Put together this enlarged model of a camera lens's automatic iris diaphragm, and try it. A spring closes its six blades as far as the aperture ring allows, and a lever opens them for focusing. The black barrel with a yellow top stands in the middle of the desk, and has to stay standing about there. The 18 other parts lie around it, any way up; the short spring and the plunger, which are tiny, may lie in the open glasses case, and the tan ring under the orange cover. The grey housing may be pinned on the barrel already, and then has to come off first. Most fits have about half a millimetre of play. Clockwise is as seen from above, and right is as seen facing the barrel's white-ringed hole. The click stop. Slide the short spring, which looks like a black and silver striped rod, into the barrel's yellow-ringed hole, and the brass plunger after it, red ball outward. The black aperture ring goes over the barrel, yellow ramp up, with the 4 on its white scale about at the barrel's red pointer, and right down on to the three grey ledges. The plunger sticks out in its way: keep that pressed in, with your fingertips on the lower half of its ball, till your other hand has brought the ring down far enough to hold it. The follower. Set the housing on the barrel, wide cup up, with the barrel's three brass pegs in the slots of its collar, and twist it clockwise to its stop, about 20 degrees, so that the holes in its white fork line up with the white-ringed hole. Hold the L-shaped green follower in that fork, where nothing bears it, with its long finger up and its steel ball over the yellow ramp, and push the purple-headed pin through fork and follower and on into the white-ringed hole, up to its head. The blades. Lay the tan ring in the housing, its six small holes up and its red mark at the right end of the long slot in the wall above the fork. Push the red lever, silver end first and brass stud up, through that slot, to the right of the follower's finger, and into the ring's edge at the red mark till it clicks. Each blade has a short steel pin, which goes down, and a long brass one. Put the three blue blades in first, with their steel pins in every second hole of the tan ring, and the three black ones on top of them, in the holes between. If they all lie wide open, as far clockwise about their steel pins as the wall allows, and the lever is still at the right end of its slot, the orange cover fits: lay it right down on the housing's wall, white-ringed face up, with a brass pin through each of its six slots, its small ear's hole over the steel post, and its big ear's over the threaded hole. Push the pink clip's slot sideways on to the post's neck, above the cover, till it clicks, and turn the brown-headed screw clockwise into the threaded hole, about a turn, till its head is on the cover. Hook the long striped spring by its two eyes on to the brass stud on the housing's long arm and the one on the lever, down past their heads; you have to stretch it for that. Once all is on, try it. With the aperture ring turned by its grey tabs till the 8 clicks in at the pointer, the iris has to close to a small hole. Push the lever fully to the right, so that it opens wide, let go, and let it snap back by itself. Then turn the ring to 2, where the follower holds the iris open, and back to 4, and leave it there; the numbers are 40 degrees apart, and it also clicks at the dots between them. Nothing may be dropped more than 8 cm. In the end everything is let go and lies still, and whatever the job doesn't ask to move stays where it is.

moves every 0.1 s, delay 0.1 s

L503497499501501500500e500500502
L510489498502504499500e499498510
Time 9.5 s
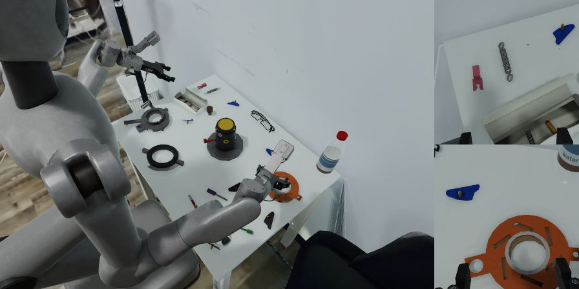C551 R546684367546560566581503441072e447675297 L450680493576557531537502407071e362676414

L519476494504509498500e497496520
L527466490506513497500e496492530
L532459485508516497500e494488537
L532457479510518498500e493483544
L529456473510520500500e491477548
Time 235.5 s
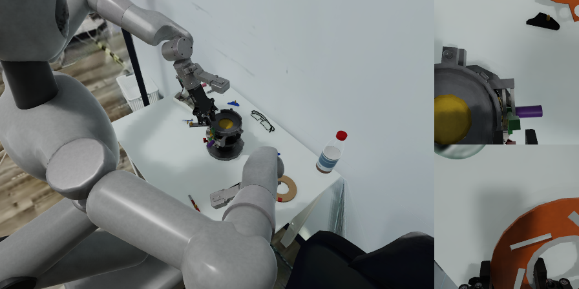C551 R528709343501600500479500598036e503601280 L494670412538588473441501419018e403585464

R490507493e495508490
R491506494
R493505495500499500490
R495503496
R495504497
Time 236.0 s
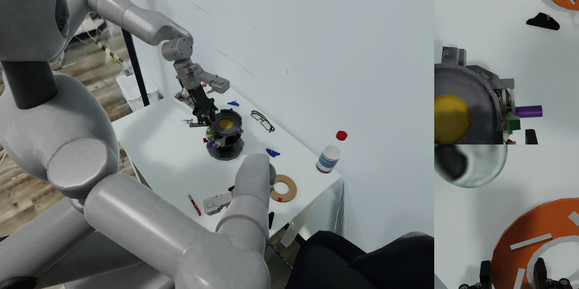C551 R524712340501600500478500598036e501603276 L494670412538588473441501419018e403585464

R495504497
R495504496
R496503497
R498501499
hold
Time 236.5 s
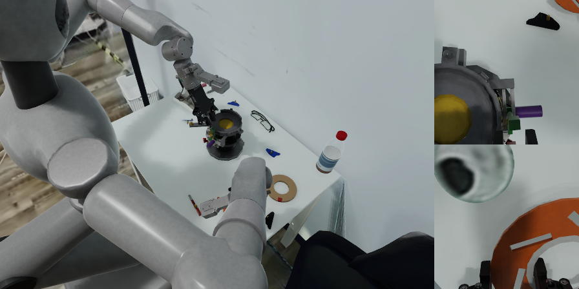C551 R521713338500600500478500598036e500604275 L494670412538588473441501419018e403585464

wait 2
R500505500
R500508500
R500509499
R501507499
R501507500
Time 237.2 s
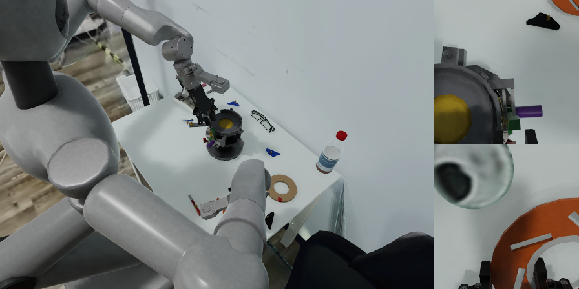C551 R521716338500600500478500598036e501604276 L494670412538588473441501419018e403585464

R501506500
R500505500
R500506500
R500504500
hold
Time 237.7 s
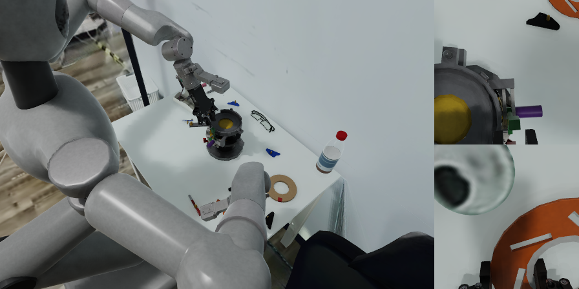C551 R521718338500600500478500598036e502605277 L494670412538588473441501419018e403585464

hold
hold
R501501500500500501514
R501500500500500501509
R501500500500500500507
hold
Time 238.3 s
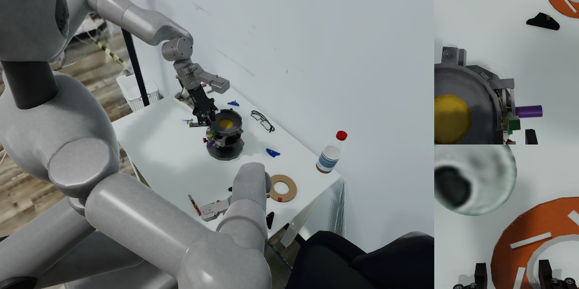C551 R521719338500600500478500598044e502605277 L494670412538588473441501419018e403585464

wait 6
R500488501
R500475501
R505470506501496499500
R509472509502491498500
R512483514502486498500
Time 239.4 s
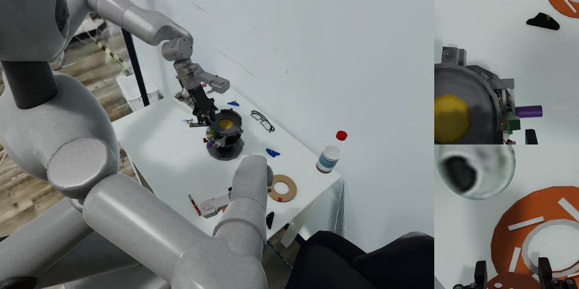C551 R522710339500600500473500596044e500603275 L494670412538588473441501419018e403585464

R514493517503483498500
R515498518503482498500
R514499517502482498500
R513500517502482499500
R513500517502482499500
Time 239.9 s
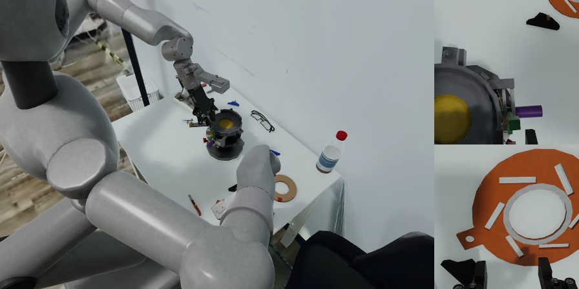C551 R529707347502600505444497583044e503602279 L494670412538588473441501419018e403585464

R514500516501482498500
R513500517502482498500
R512500517502482499500
R512500516502482499500
R513500517502482499500
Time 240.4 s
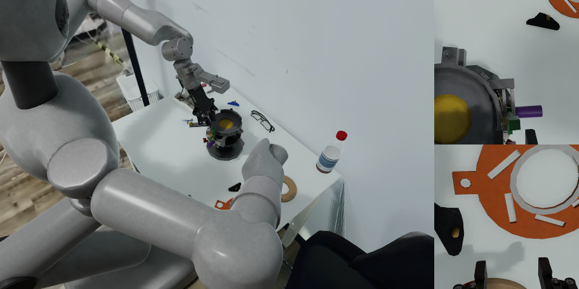C551 R536707356503599510419497559044e506602287 L494670412538588473441501419018e403585464

R513500517501482499500
R513500517502482498500
R512500516502482498500e506489521
R508499509501490499500e504490515
R510496510500491498500
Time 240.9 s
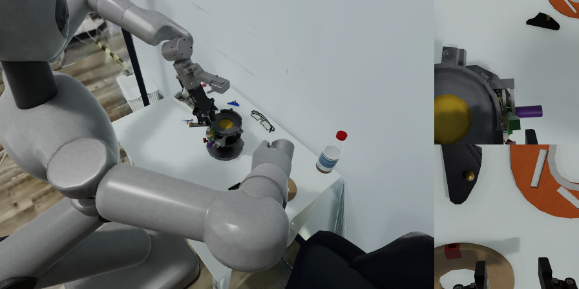C551 R541708364501599514405497530044e509601295 L494670412538588473441501419018e403585464

R510498511501489498500
R509498511501489499500
R506499505501494499500
R506499505501495499500
R506499505500494499500
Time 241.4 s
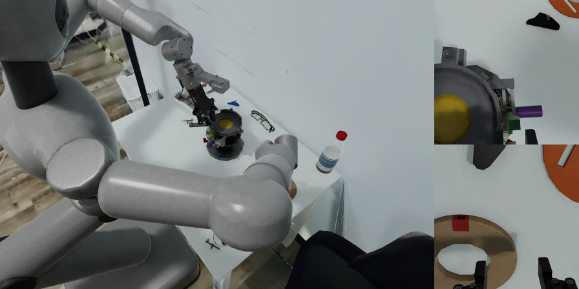C551 R545707368500599516401498514044e510599300 L494670412538588473441501419018e403585464

R506499505500495499500e501505503
R505499505501495499500e501507501
R503501504501495500500
R504501504501495500500
R504500504500497500500
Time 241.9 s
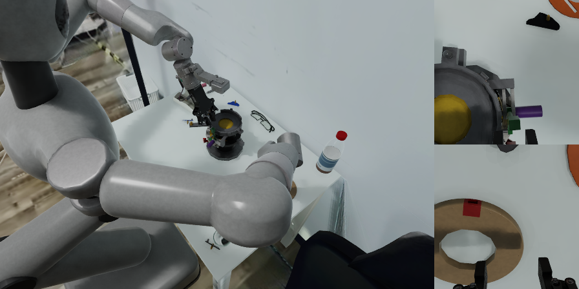C551 R547707371500598517400499503044e511600302 L494670412538588473441501419018e403585464

R502500501
hold
hold
hold
R500510500
R500517501
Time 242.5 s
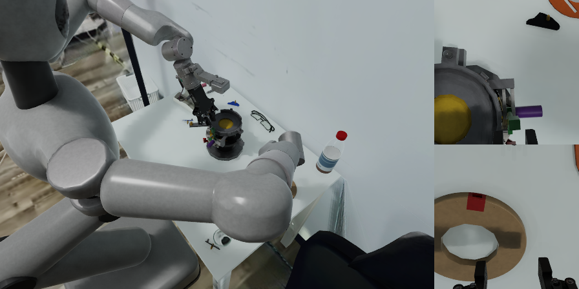C551 R548707372500598517400500502044e511600304 L494670412538588473441501419018e403585464

R499516501
R499512502
R500511503
R500510502
R500508502
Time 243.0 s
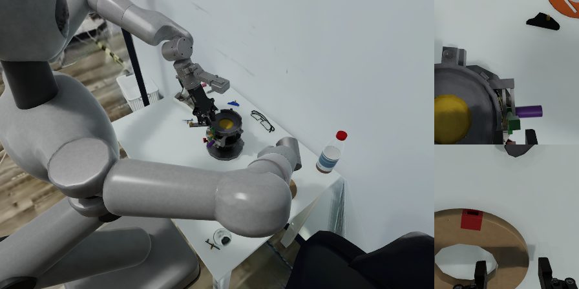C551 R548714372500599517400499502044e511603306 L494670412538588473441501419018e403585464

R500504502
R500504502500500500490
R501505502500500500490
R500506502501500500493e500508500
R500504502e500507498
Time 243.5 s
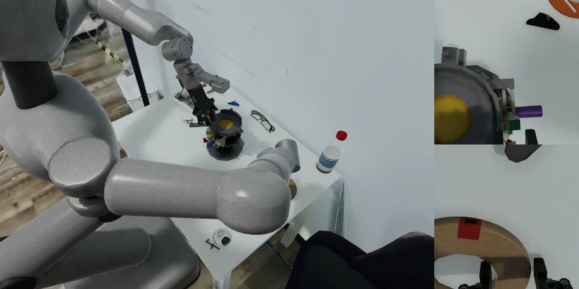C551 R547717373500599517400499501035e512605308 L494670412538588473441501419018e403585464

R500503499
R501502499
hold
hold
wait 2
R501501500500500500466
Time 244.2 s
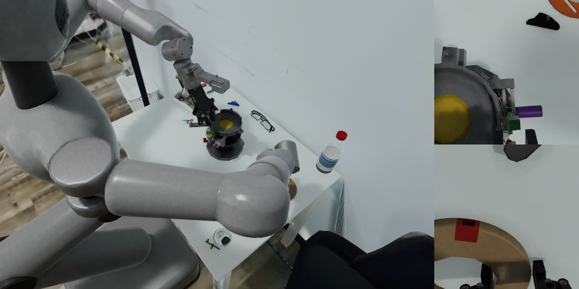C551 R547718373499598517400499501034e511607308 L494670412538588473441501419018e403585464

R500501500500500500466
R500501500500500500470
R500501500500500500470
R499500500499500500470
R499500500
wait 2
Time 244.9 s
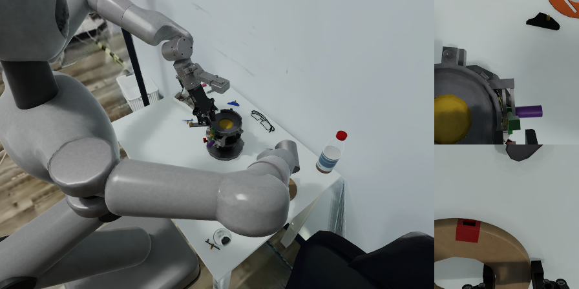C551 R548718373500599517400499502031e512607308 L494670412538588473441501419018e402586464

hold
R500491500 L494500500494497497513
R500481500 L489500499488494493513
R491472500502502504490 L486500500486493492508
R481470498503505509490 L485499499486494492500
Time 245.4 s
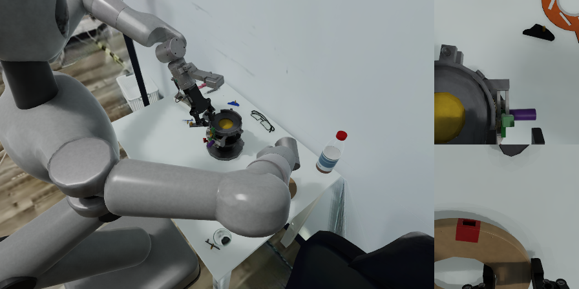C551 R546714373498599516400497502031e511605306 L491670411546582466445495416029e395589467

R487479499503504506490 L490499500491496495500
R484484502504504508490 L490501501491496496500
R472484501504507513490 L488500499488495493500
R482488501503505509490 L489503501491496496500
R482488502503505509490 L488504500491496496500
